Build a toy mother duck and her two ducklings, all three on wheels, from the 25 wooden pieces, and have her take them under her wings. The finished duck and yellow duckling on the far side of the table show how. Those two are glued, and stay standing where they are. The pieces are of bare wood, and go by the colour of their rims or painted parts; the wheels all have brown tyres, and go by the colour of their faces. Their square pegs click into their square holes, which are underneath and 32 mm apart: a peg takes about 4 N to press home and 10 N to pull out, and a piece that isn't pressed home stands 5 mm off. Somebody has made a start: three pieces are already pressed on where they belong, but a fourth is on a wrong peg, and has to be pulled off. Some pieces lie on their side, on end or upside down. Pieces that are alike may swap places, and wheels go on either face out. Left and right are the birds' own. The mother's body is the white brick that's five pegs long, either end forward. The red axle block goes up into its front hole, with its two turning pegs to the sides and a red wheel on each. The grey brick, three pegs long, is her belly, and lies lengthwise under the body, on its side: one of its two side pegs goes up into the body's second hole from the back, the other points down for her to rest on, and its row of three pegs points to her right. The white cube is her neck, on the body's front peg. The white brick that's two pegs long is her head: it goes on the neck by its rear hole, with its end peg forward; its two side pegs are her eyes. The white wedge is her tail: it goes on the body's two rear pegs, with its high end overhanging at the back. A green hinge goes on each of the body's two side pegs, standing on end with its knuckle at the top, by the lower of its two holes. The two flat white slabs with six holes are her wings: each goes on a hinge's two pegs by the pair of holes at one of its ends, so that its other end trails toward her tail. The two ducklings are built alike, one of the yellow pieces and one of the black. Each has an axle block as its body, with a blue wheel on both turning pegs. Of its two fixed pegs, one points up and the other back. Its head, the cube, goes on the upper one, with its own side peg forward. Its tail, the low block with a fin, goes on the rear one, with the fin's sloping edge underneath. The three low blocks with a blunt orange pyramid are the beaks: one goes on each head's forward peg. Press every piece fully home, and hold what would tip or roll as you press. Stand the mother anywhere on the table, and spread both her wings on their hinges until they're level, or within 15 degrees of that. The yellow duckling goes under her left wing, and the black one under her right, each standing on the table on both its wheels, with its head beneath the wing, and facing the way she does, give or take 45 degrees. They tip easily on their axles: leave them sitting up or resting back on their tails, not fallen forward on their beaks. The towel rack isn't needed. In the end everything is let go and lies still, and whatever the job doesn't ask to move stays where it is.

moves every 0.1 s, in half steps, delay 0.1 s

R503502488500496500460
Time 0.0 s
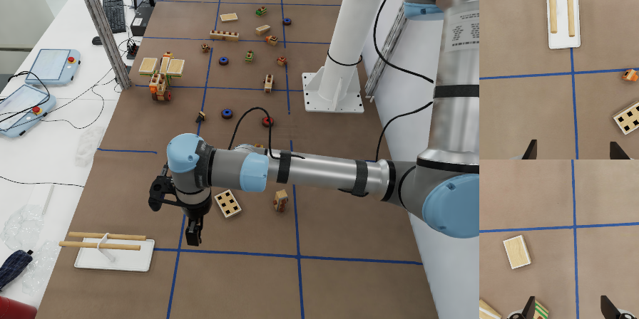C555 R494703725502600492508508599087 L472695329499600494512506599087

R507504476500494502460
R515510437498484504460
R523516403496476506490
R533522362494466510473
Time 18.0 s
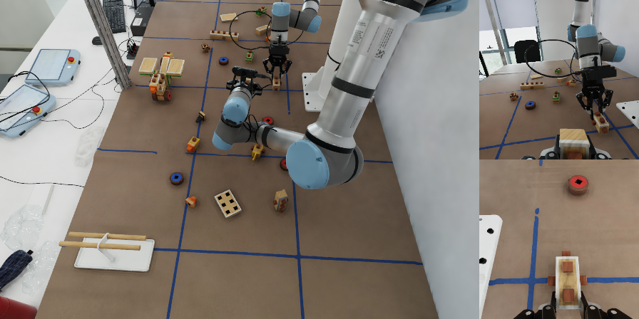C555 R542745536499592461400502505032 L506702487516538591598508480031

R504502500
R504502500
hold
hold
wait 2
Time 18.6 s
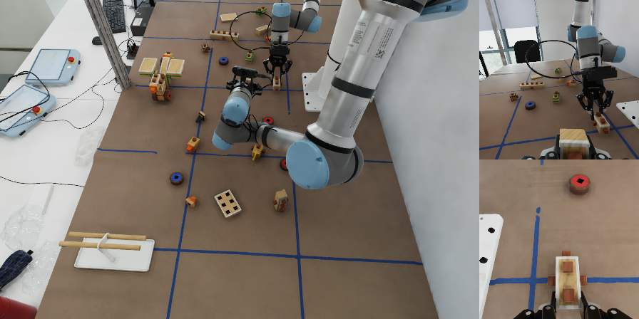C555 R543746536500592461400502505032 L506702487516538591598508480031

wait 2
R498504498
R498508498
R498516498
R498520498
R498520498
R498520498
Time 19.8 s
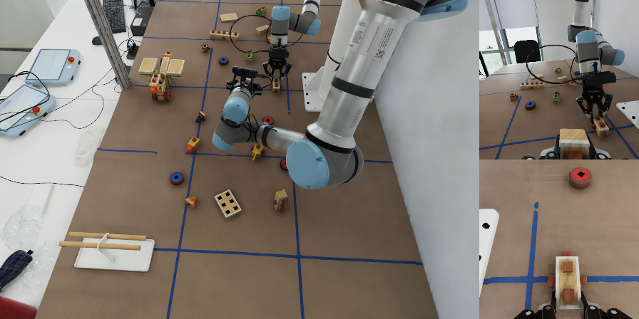C555 R542750536500592461400502505032 L506702487516538591598508480031

R500504496
R500502496
hold
hold
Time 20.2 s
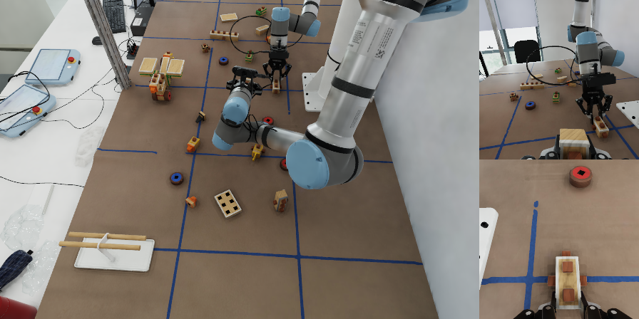C555 R542751535500592461400502505032 L506702487516538591598508480031

hold
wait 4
R500500502500502500514
R500500502500502500513
R500500502500502500513
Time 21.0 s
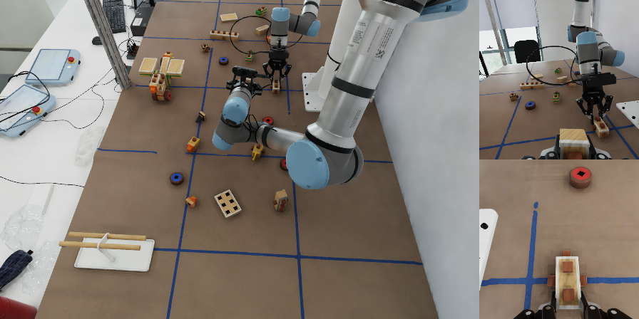C555 R542751535500592461400502505032 L506702487516538591598508480031

R500498502500500500513
R500496504500500500511 L490506506494498500490
R500492504 L483512513488494499490
R500478510 L455532528472486495490
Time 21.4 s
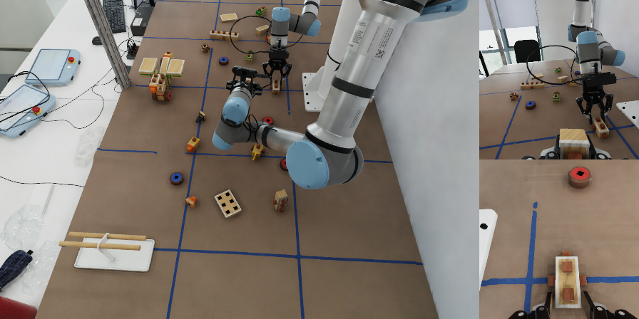C555 R542750535499592461400502506045 L506703488515538591598507480031

R501466516 L432548543458478492490
R499442524 L403570561439468489490
R498424534 L381584574427460488490
R496422536494498504500 L368596581415454484490
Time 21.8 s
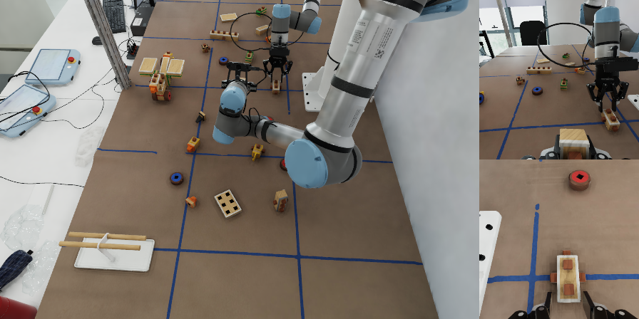C555 R543747537499592461400502506045 L498708493510552585599502488031

R496426538486496507500 L360602585409452484490
R495448530484494509500 L356606585405450483490
R495466522482494509500 L354608587403448483490
R497480512486496507500 L360606585405450483490
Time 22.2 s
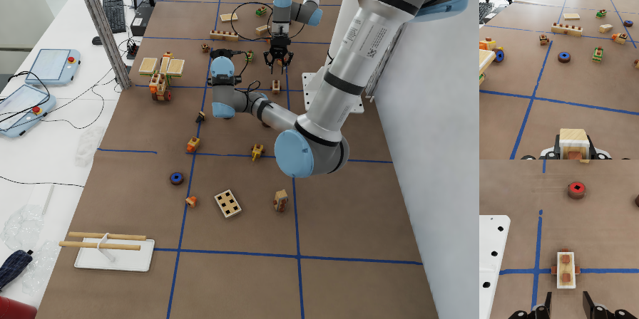C555 R543738541498590456400500504045 L478722505498582557599494512031

R496490506492498506500 L366604581407452482490
R496494504496498504500 L383594572417456484490
R496496502 L397584565427462486490
L419572554441470489490
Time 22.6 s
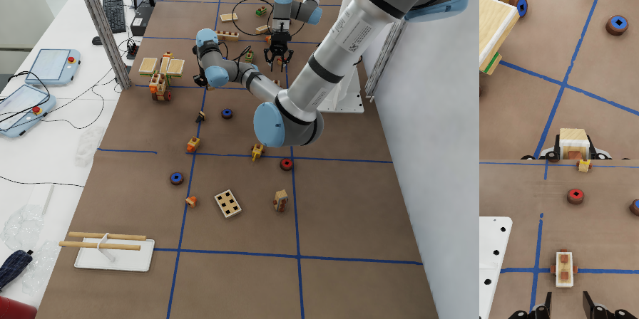C555 R542736542496588453400497503045 L462735514497597522594496534031

L434564545451474490490
L456554532466482494490
L471548521476488495490
L485536513486494497490
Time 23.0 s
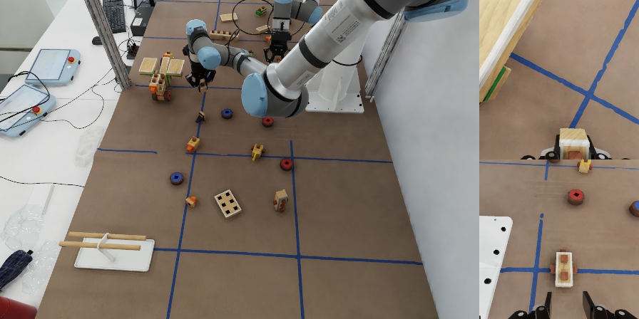C555 R542736542496588453400497503045 L455742519499600505590499543031

L492528508492496498490
L498518506
L500510504
L500506504
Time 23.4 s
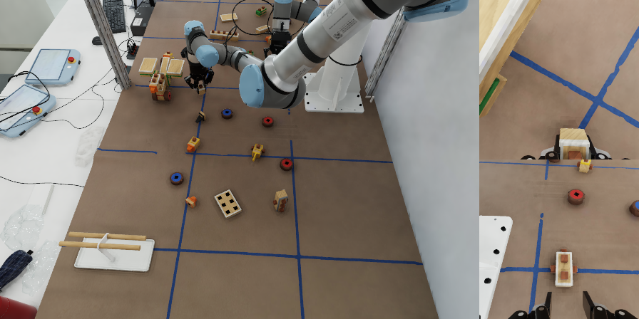C555 R542736543496588453400497503045 L453746520500600500589500545031

L502502504
L502502504
L502500504
hold
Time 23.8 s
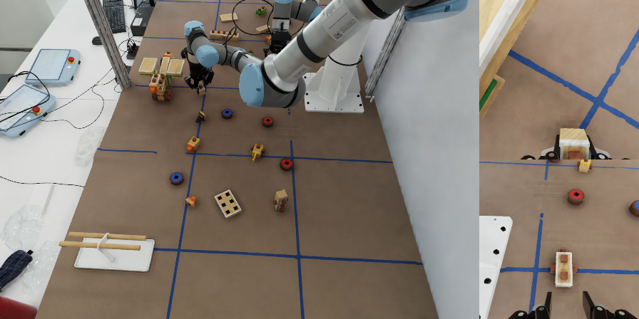C555 R542736542496588453400497503045 L453746520500600500589500545031

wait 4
L500504500
L498510498
L498516498
L498522498
L500524498
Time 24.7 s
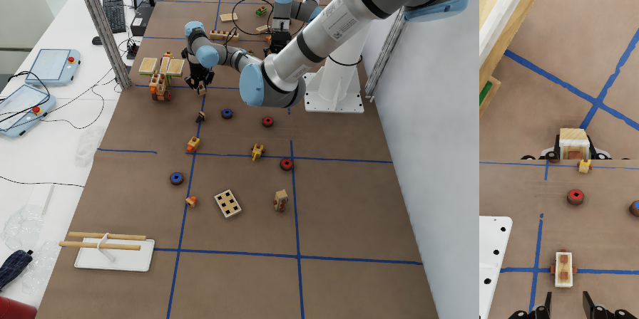C555 R542736542496588453400497503045 L453747520500600500589500545031

L500524498
L500520498
L500518498
L500514498
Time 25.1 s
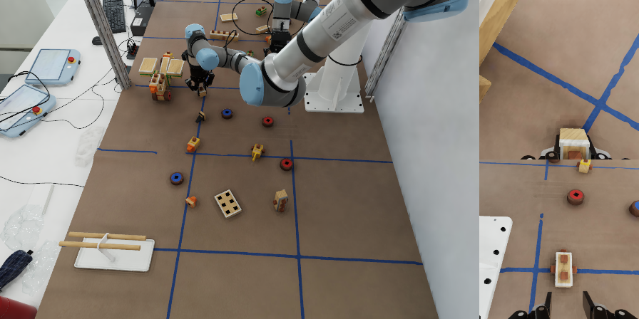C555 R542736542496588453400497503045 L453750520500600500589500545031

L500510498
L500508500
L500504500
hold
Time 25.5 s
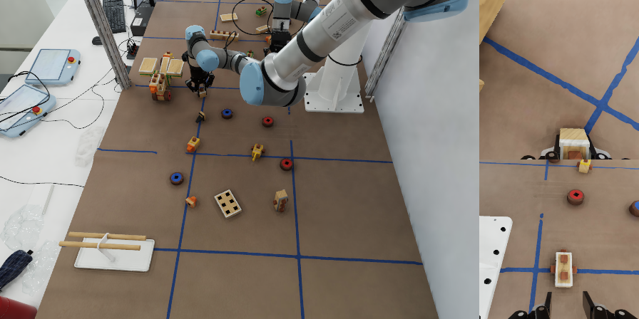C555 R542736542496588453400497503045 L453751520500600500589500545031

hold
hold
hold
L500500498500500500514
L500500500500500500514
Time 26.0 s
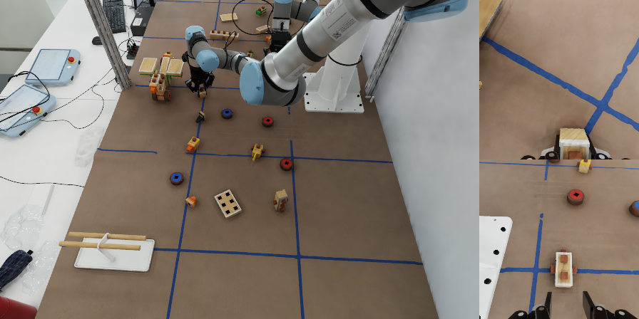C555 R542736542496588453400497503045 L453751520500600500589500545031

L500498500500500500514
L500498500500500500514
L500494500500500500509
L500490500
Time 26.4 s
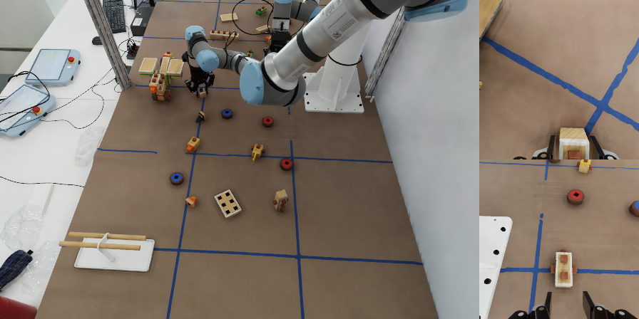C555 R542736542496588453400497503045 L453751520500600500589500545045

L500470498
L500454496
L497428478500506500500
L494408460500512500500
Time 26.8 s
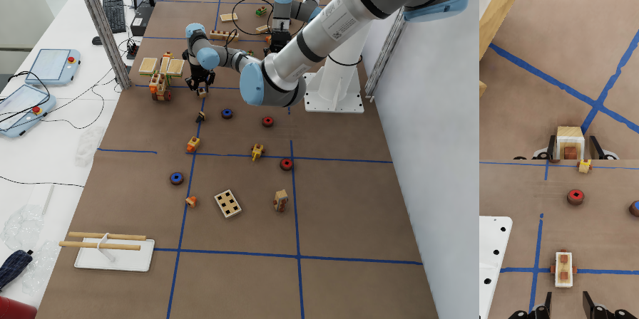C555 R542736542496588453400497503045 L454748521500600500589500545045

L494408414500528500500
L492414374500542500500
L490430336500556500500
L491444312500566500500
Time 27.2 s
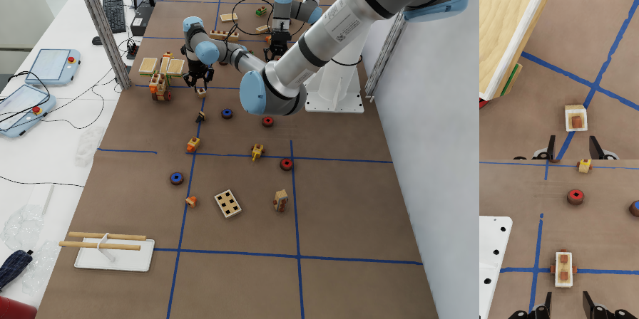C555 R542736542496588453400497503045 L453738513500600500593500536045

L490456298500570500500
L490464290500574500500
L490468286500574500500
L490470284500576500500
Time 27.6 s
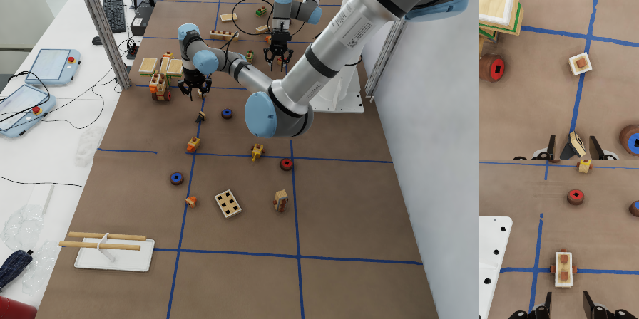C555 R542736542496588453400497503045 L452732490500600500600500507045

L492474286500574500500
L492476290500574500500
L493488310500568500500
L494500328500560500500
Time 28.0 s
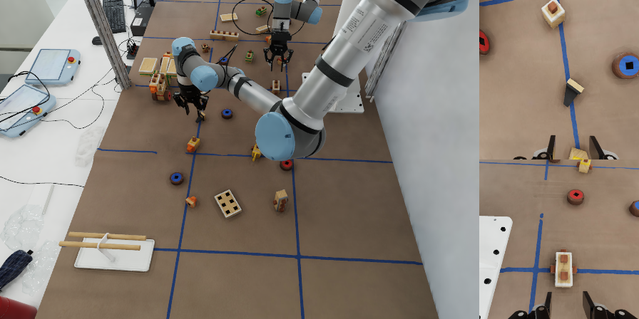C555 R542736542496588453400497503045 L451729465500600500597500476045

L494516372500546500500
L496530408500532500500
L497530444500518500500
L498530466500510500500
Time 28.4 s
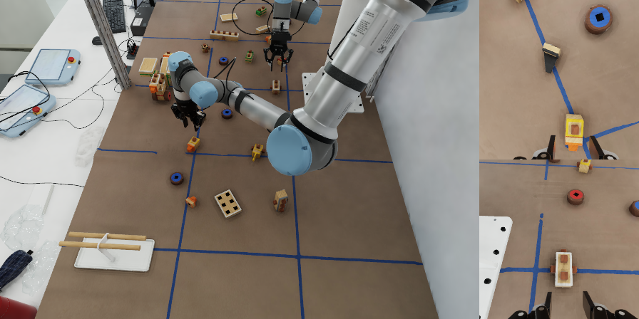C555 R542736542496588453400497503045 L450731447500600500589500455045

L497522480
L497514488
L500508492
L500506494
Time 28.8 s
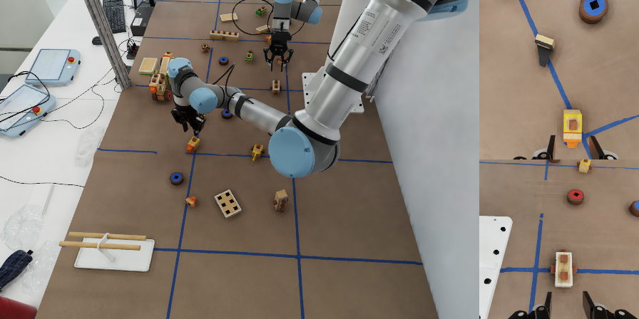C555 R542736542496588453400497503045 L450733445500600500589500454045

L500504496
L500502496
hold
hold
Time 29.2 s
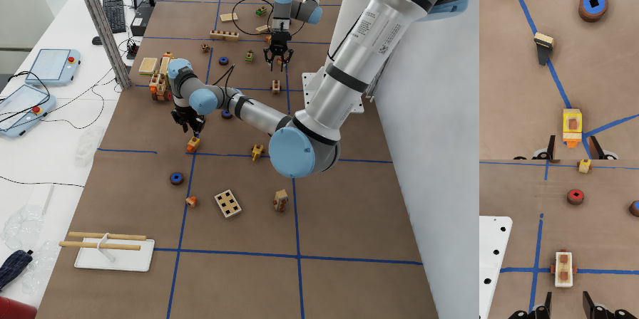C555 R542736542496588453400497503045 L450733445500600500588500453045

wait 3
L502508500
L506518500
L506536500
L508552502
L506562502
L504568502
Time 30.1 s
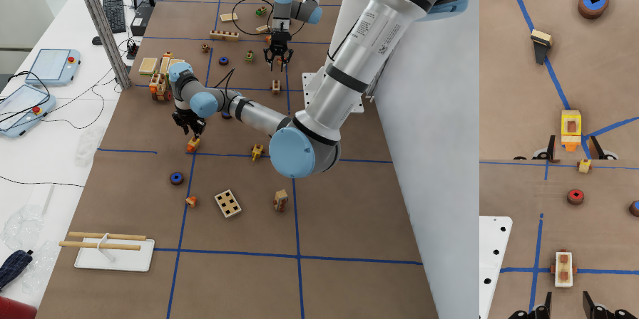C555 R542736542496588453400497503045 L450737445500600500589500454045

L502564502
L500556504
L500546504
L500536504
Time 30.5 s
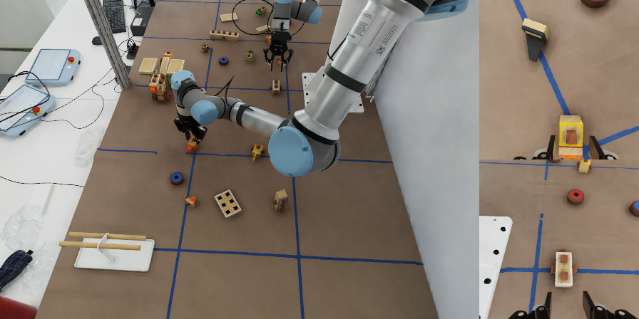C555 R542736542496588453400497503045 L451745444500600500589500454045

L500524506
L500516506
L500510506
L500506504
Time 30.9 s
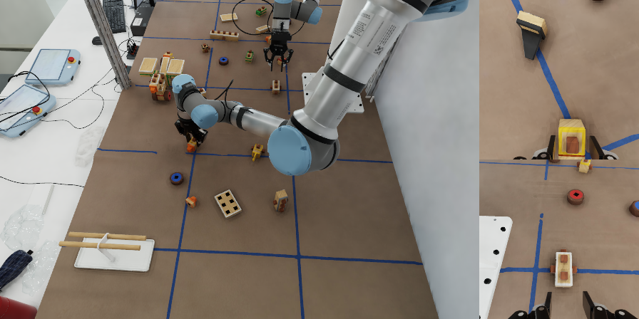C555 R542736542496588453400497503045 L451748444500600500589500454045

L500502504500502500460
L500500504500502500460
L500500504500502500460
hold
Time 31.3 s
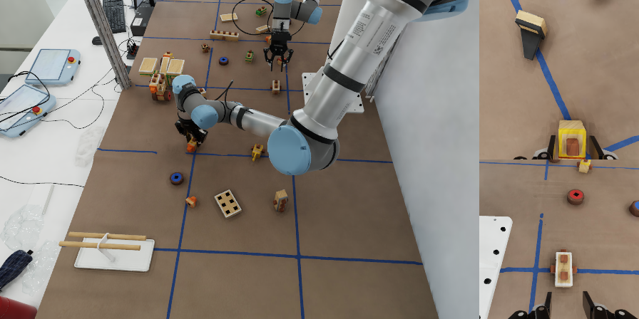C555 R542736542496588453400497503045 L451748444500600500588500453038

L500500502500500500468
L500500500500500500468
L500500500500500500468
hold
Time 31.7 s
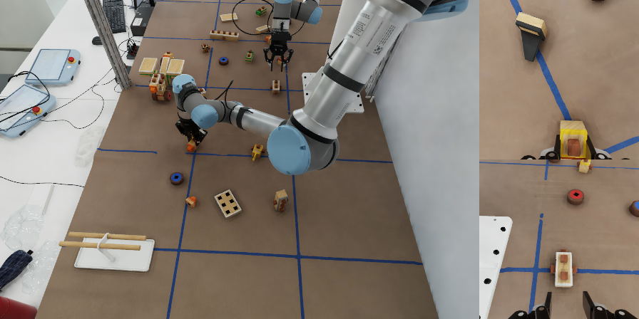C555 R542736542496588453400497503045 L451748445500600500588500453031

R490500506502502498520 L500494500
R479498513504506498520 L500488500
R444496535512512495520 L502468500500498500490
R411492554518518495520 L502446500500496500490
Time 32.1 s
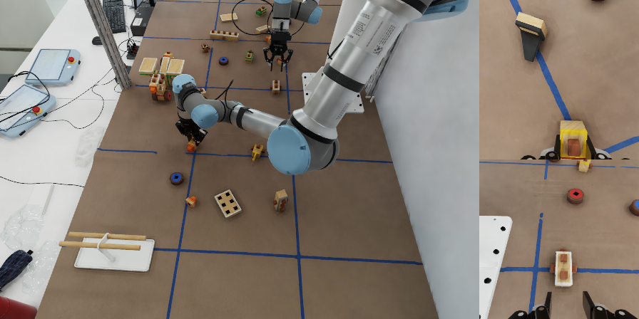C555 R542736543496589454400498504052 L451748445500600500588500453031

R374488576526524493506 L522424495500466500490
R346484592530530491500 L540408490500438498490
R327480603533534488500 L562416489500408498490
R315480611537536488500 L578428488500386498490
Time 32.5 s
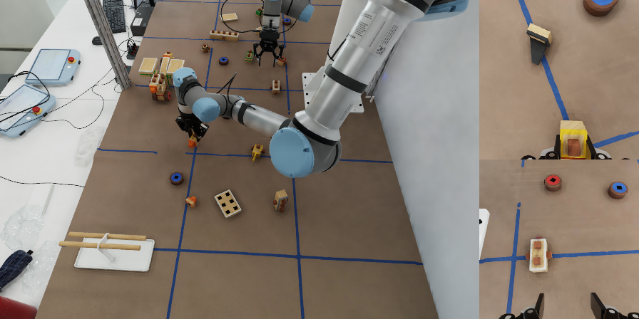C555 R528736551495593463401500512065 L453741445500600500593500463031

R311480615537538486500 L588446488500374498490
R309478617539538486500 L594460487500366498490
R309480617539538486500 L597472487498362498490
R311482617537538488500 L597478487498360498490
